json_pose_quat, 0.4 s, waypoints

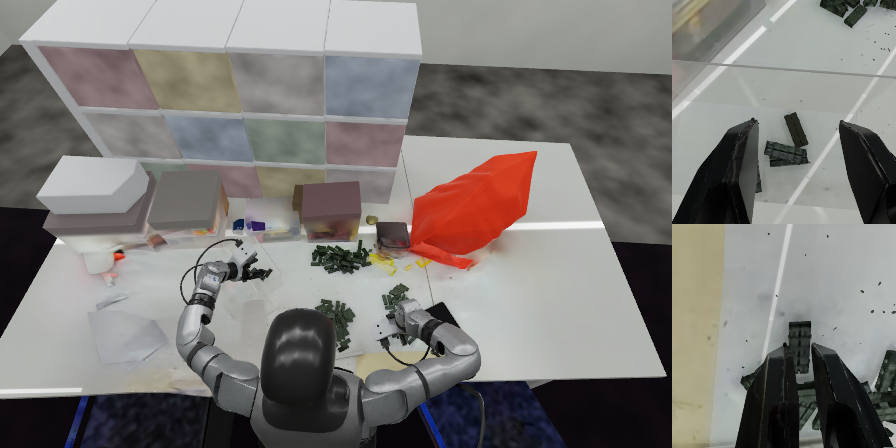R 228 -216 15, 0 1 -100, 94 35 0, 11. L 383 211 74, 53 -55 -65, -71 -70 2, 46. Camera -110 -48 1073, 55 3 -83, 7 -100 1
{"right": {"position": [0.228, -0.216, 0.015], "rotation": [0.005, -0.568, -0.823, -0.004], "gripper": 0.011}, "left": {"position": [0.383, 0.211, 0.074], "rotation": [0.167, 0.840, -0.346, 0.383], "gripper": 0.046}}

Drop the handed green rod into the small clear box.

{"right": {"position": [0.244, -0.179, 0.072], "rotation": [0.005, -0.464, -0.880, -0.101], "gripper": 0.000}, "left": {"position": [0.366, 0.163, 0.111], "rotation": [0.243, 0.787, -0.411, 0.391], "gripper": 0.047}}
